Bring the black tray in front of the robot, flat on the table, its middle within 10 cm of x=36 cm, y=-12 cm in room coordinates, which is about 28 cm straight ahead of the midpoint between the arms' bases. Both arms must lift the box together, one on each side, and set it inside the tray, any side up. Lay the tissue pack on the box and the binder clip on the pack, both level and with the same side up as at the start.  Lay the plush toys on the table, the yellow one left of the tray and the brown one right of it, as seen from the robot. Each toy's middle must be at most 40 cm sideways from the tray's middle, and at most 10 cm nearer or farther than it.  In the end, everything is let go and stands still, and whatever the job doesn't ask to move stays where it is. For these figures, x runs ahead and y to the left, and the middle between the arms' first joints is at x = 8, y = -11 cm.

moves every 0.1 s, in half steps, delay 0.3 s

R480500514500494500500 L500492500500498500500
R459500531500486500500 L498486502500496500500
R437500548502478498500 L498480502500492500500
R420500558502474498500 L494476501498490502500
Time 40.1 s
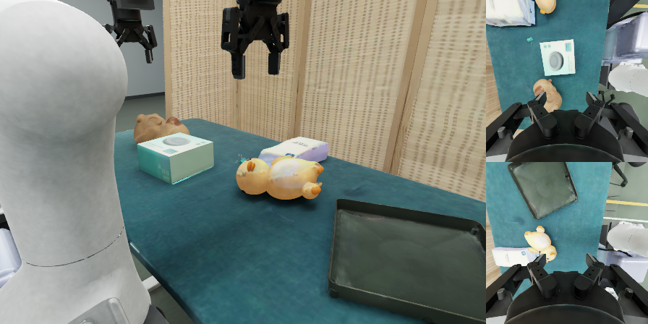C522 R505514382499600501429501429085e421432296 L420514471503600499428502430085e333431388

R414500558504470498500 L492474499498488502500
R414502556504468500500 L490474499498486502500
R414504554504466500500 L490474497498484504500
R416506554504464500500 L488474497498484504500
R418506554504462500500 L487474495498484504500
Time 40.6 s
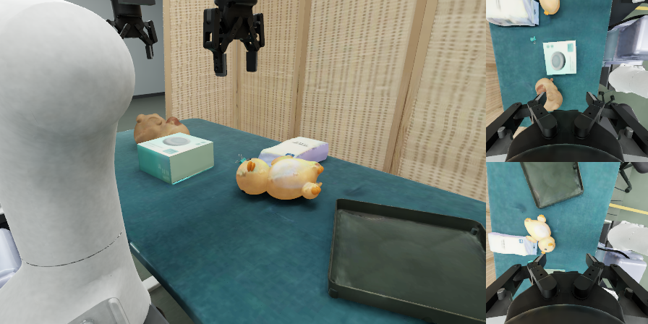C522 R494513391501600501440501420085e422432295 L420510472504600500430503428085e333432387

R418506556504460498500 L490474497498484504500
R420506558504458498500 L489474495498484504500
R420506560504456498500 L489474495498484504500
R421506564504454500500 L489474495498482504500
R421506566502454500500 L490474497498482504500
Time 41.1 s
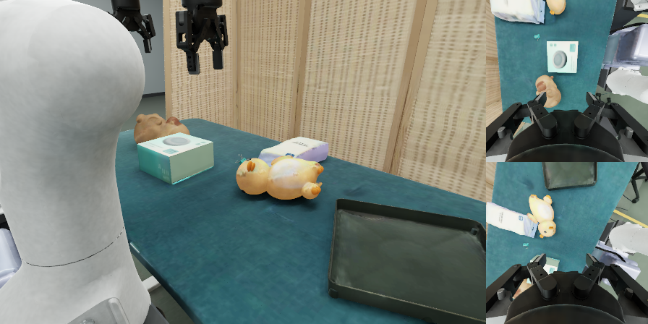C522 R479513401503600502459503409085e424432292 L420506473504600500436502423085e333432387

R421512568502454500500 L490474497498482504500
R421516568500454500500 L490476497498482502500
R421524568500454500500 L489476495496484502500
R421532566500454500500 L489476495496484502500
R423542565498452500500 L489476495496482504500
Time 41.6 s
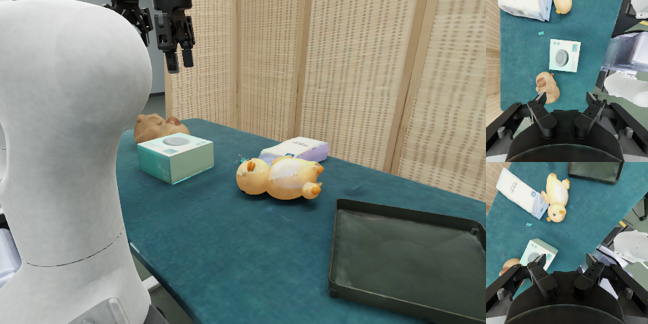C522 R465513410506600505486506401085e428431293 L419502473503600500443502418085e334432386

R425550563498452500500 L489476495498482504500
R431558560498452498500 L490478497498482504500
R434564558498454498500 L490478499498482502500
R438570554498454498500 L486480502496482502500
R444576551498454496500 L484480502496482502500
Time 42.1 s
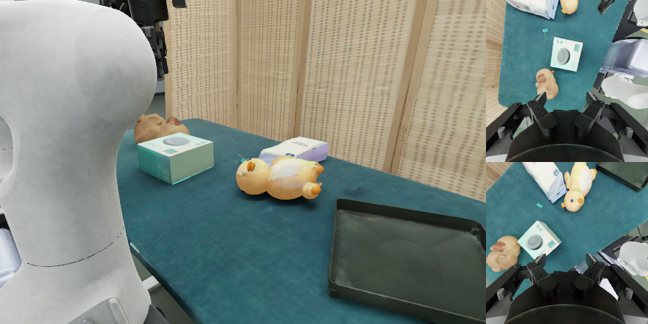C522 R451518420507600507515506401085e432428300 L418498474502600500451501413085e335432385

R449580546497456494500 L482484504496484502500
R453584544497456494500 L483488506496484504500
R455588542497456494500 L481494506496484504500
R456592539497458494500 L481498508496484504500
R460594537497460494500 L479500511496484504500
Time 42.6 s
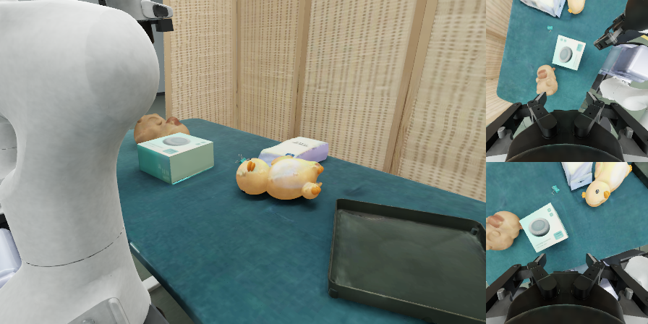C522 R440530428507599509540505409085e436424311 L416494476502600501458501409085e336432384

R460596535498460496500 L479500512496484504500
R471572526498472498500 L483500510496488504500
R475568523496474498500 L483500510496490504500
R477562523498476498500 L485500510496490504500
R477558525498478498500 L485500510496490504500
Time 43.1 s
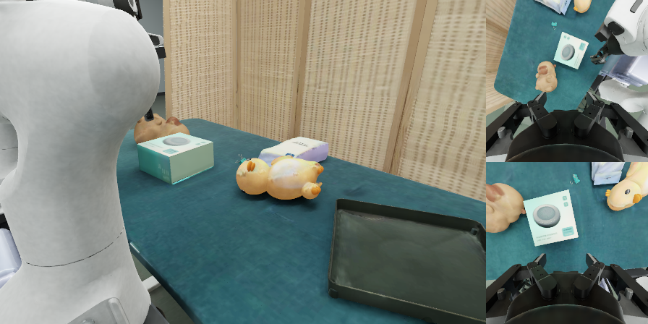C522 R433545434509599510561502421085e439423326 L413494478502600501466501406085e337432383

R480546520498484500500 L487500508496492504500
R484542518498486500500 L487500508498492504500
R488538518500488500500 L487500508498494504500
R488536516500490500500 L487500508498494504500
R487534514500492500500 L487500508498494504500
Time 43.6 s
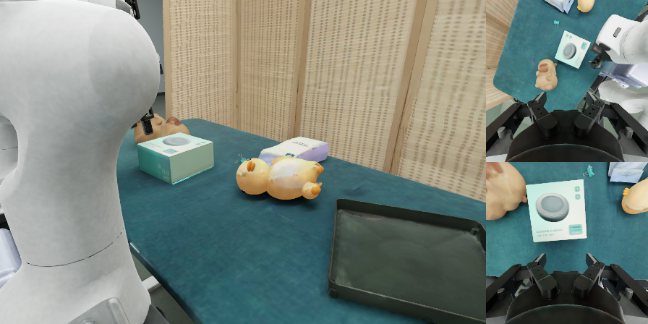C522 R430554436509599509570500428085e441424336 L411494480502600500469501405085e338432383

R489532513500492500500 L487500508498494504500
R489530513 L487500508498494504500
R489530511500496500500 L487500508498494504500
R489530511500496500500 L487500508499494506500
R491524511 L489500507499496506500
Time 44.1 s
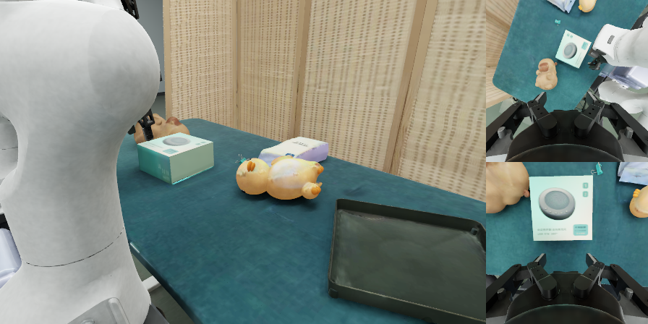C522 R429559437510599510574499433085e442425341 L411494480502600500471501404085e338431383

R493520509 L489500505498496504500
R493514509 L491500505498496504500
R495512509 L491500505496496504500
R495510507 L492500503
R497510506 L494500503
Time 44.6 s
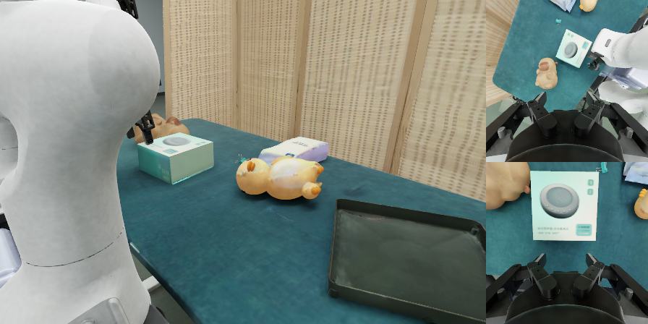C522 R428561438510599509576499435085e443426344 L410493481502600501472501404085e338431383

R496510504
R498508504
R498504502
hold
hold
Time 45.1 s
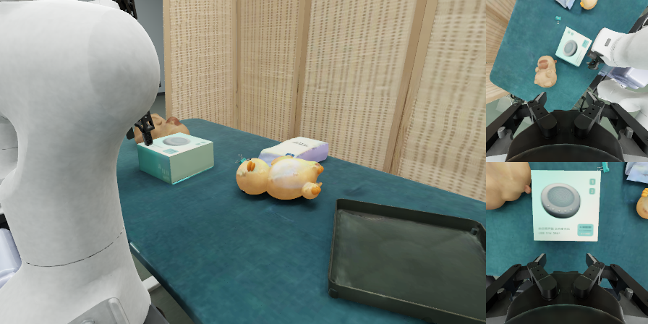C522 R427562439510599510576499435085e444426346 L409494481500600499473499404085e339431384

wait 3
R502524500
R502550502
R502574504
R504592504
R509594509
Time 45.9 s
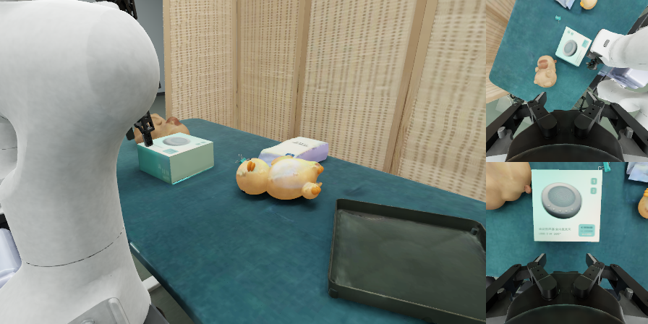C522 R427564439510599510576499435085e444427348 L409494481500600499473499404085e339431384

R512590515
R515564524
R518540532
R523518542
R527506545
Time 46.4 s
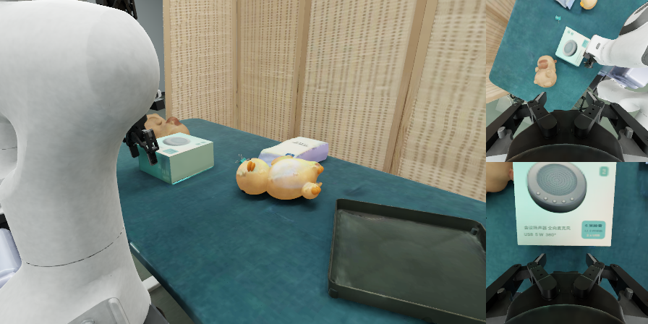C522 R429578439509599510576499435085e449431359 L409494481500600499473499404085e339431384

R536502550
R546502553
R557504560
R564504565
R566504565
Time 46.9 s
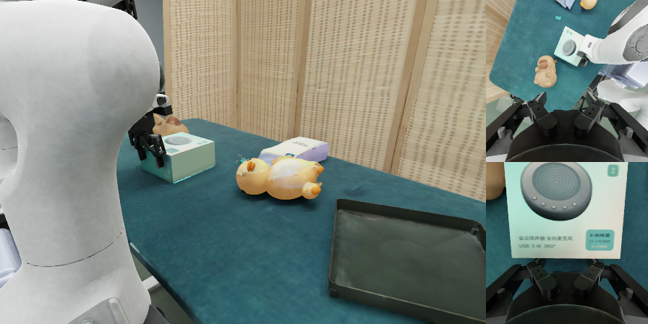C522 R432581446508599511574501433085e451435366 L409493481500600499473499404085e339431384

R566504565496498496500
R564506563496498496500
R562506563494498499500
R562506561494496499500
R562506563494496499500
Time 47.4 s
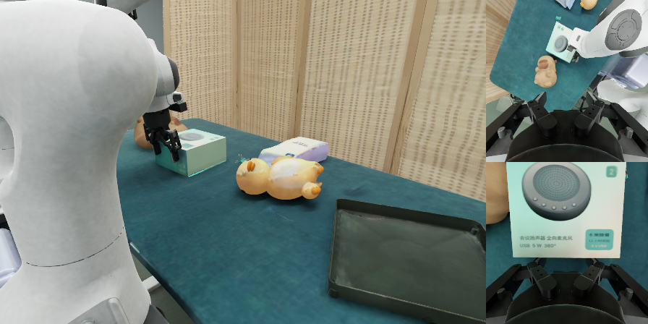C522 R441581456509599512575502433085e455438370 L409493481500600499473499404085e339431384

R560506563494498499500
R560506563494498499500
R558506564494498499500
R558504564494496499500
R558504564494496499500
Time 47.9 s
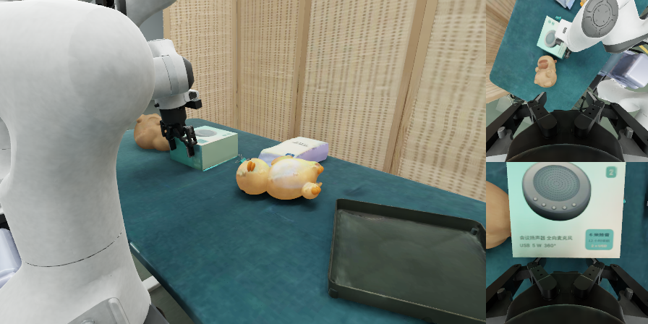C522 R451581467509599513575502433085e460443375 L409493481500600499473499404085e339431384

R558504564494496499500
R558504564494498501500
R558506564494498501500
R542504547494496501500
R537506544494496501500
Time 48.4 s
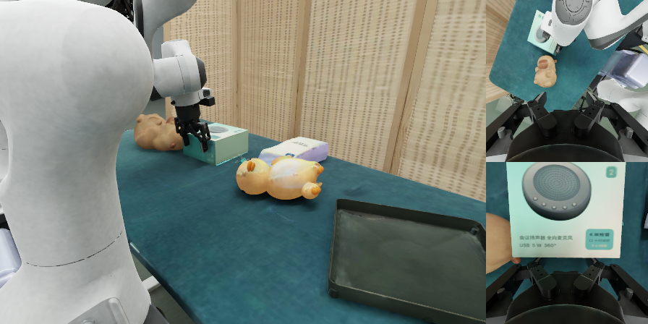C522 R460581478510599512575501433085e464448379 L409493481500600499473499404085e339431384

R533506540494496501500
R533504538494496501500
R526502529494496501500
R525502527494496501500
R521502524494496501500
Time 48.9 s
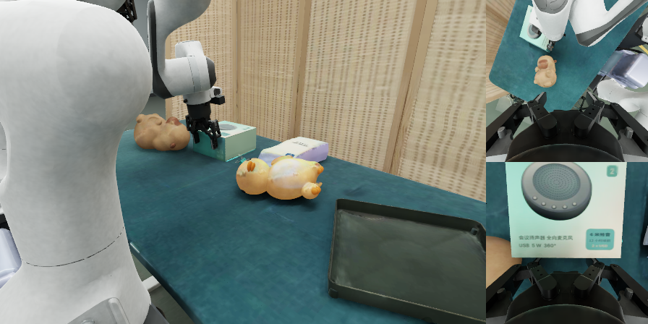C522 R467581486510599512574501433085e467453383 L409494481500600499473499404085e339431384

R521500522496496500500
R521500522496496500500
R520500520494496501500
R520500520494496501500
R518500518494496501500
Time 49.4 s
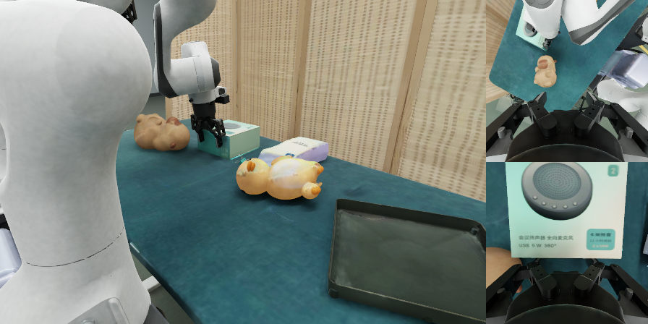C522 R471582490510599512574501433085e468456385 L409493481500600499473499404085e339431384

R514500514496496500500
R511500509496496500500
R509500505494496501500
R506500503494496501500
R506500503494496501500
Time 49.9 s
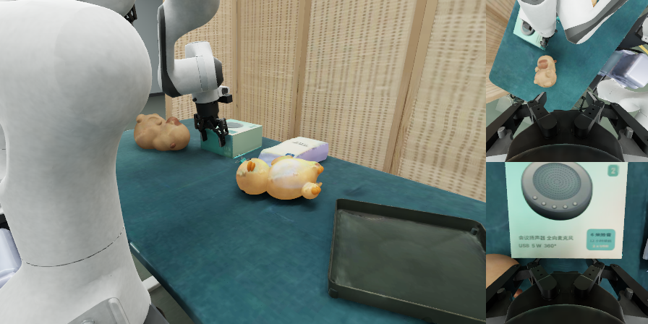C522 R473582493510599512574501433085e469457386 L409493481500600499473499404085e339431384

R506500503494496501500
R504500504496496500500
R502500504
hold
hold
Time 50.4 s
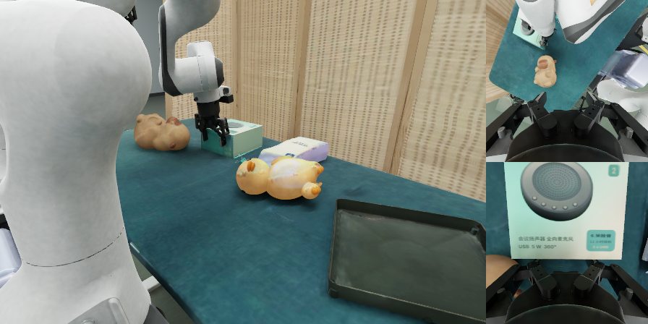C522 R473582493509599511575500433085e469458386 L409493481500600499473499404085e339431384

hold
hold
hold
hold
R486494486
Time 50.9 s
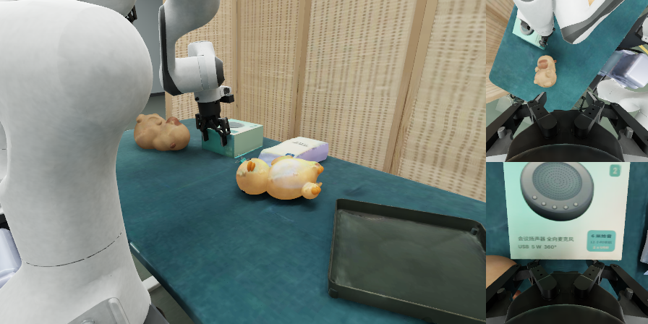C522 R474582493509599510575499434085e469458387 L409493481500600499473499404085e339431384

R475486473
R476458471500502500500
R484426468500506502500
R492402467500510502500
R507392455498514502500
R516392444498516502500
R523400435496516502500
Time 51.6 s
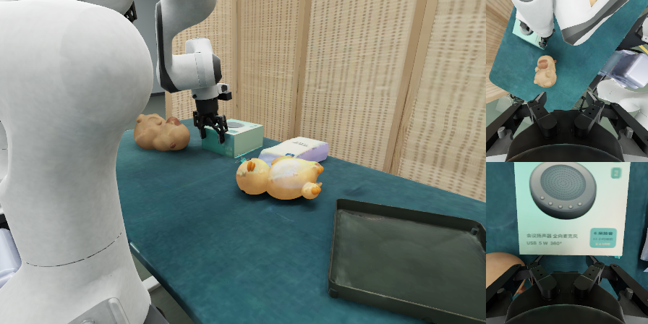C522 R472578494509599511575500434085e467456385 L409494481500600499473499404085e339431384

R533414422496518502500 L527500491
R542426413496520502500 L554500480502496500500
R546434408496522504500 L575502471
R551444403496524504500 L591502465500492502500
R553450399496524504500 L597502465498490502500
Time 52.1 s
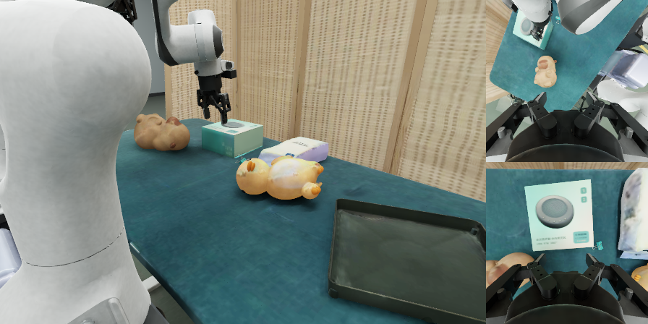C522 R477560491509599511568502427085e466447377 L410493481500600499473499404085e339431384

R553456399496522502500 L597500469498488502500
R554464397494524503500 L601498472498486502500
R556468395494524503500 L604496474496486502500
R556474395494524503500 L604494474496486502500
R560478394496526502500 L605494472496486502491
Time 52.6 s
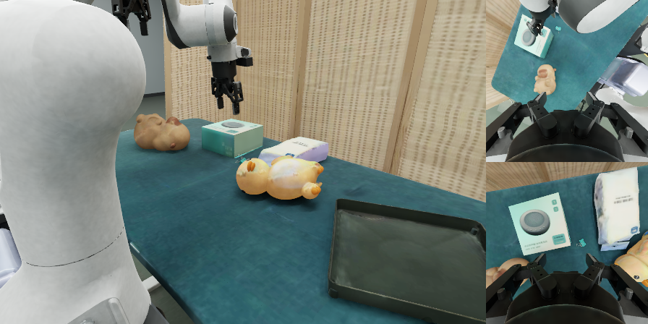C522 R488550481507599510557504418085e467439368 L424494474501600501475501403085e341430386

R560482392496528502500 L607494471496484502491
R560484394496528502500 L607496469496484500495
R560486394496528502500 L607496469496484500500
R558488395496528502500 L607496469496486500500
R558492395494528503500 L607496469494486503493
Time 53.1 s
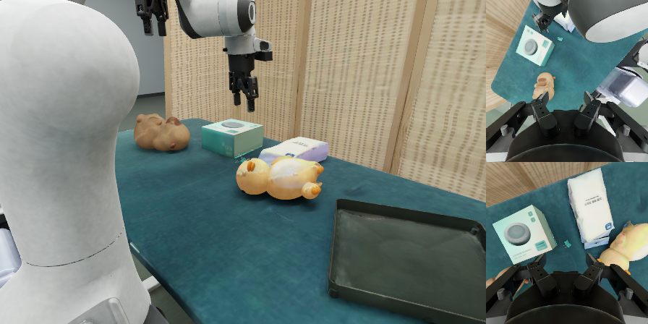C522 R501545469505600508543505410085e467434360 L440494468501600501482502402076e347427390

R556494395494528503500 L609498467494484503493
R556496397494530503500 L611498467494484503492
R555498399494530503500 L613498467494484501500
R555498399494530503500 L613500467494484501494
R553500399494532503500 L611502467494484501500
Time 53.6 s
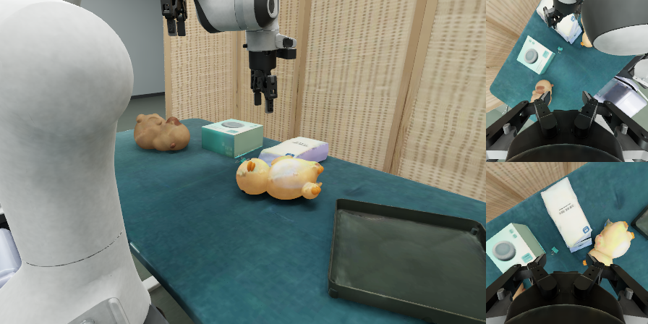C522 R515544456504600506527505404085e467432354 L456494461501600502489502401069e354425396

R553500399494532503500 L611506469496484502493
R551500399496534502500 L609512469496484502500
R551500401496534502500 L607520471496484502495
R549500402494534503500 L606526474498484502500
R549500404494532503500 L604534476498484504493
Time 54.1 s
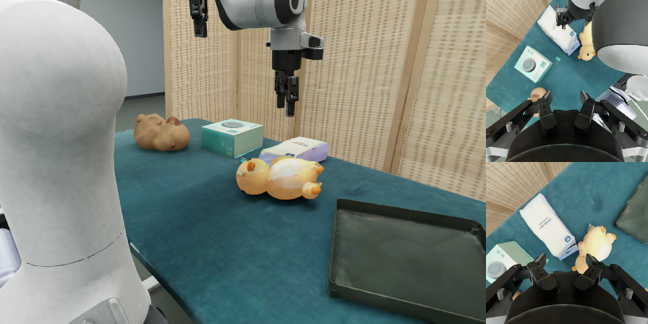C522 R529543443503600505511504401085e468430350 L473494454501600501497501400059e363424403

R547500406495532505500 L602538476498484504500
R547500406495532505500 L600544474496486502495
R548500408495530505500 L598550476496486502500
R550500410494530503500 L594556477496484502500
R550498414496530502500 L592560477498484502500
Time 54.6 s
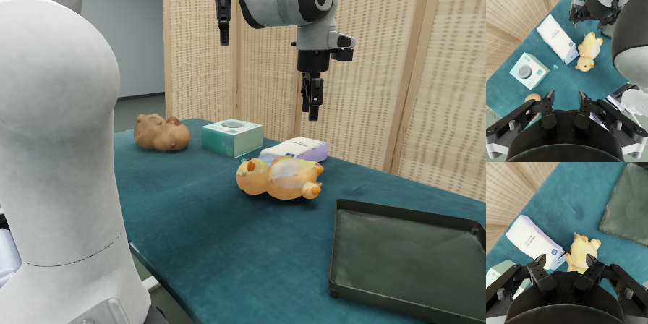C522 R543543430502600503495503400085e470430347 L488500448501600501504501400051e374424412

R551498416496528502500 L588566478498484502500
R553498417496528504500 L586568478498484500500
R553500419495526505500 L582572480496484500500
R555502421495526505500 L578574481496484500500
R558506425495524505500 L575578483498484502500
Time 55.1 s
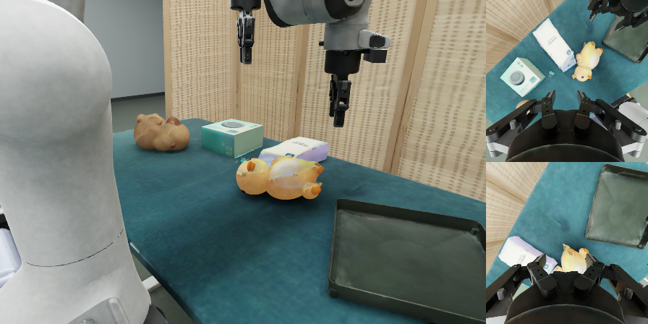C522 R556543417502600502480502402085e473430344 L501511443500600501512501401048e385427421

R560510427496522504500 L573580483498484502500
R538512447496518504500 L571582486498486500500
R518512466496512504500 L569584488498486500500
R498510482496506504500 L565586490498486500500
R491508491496504504500 L563588491498484500500
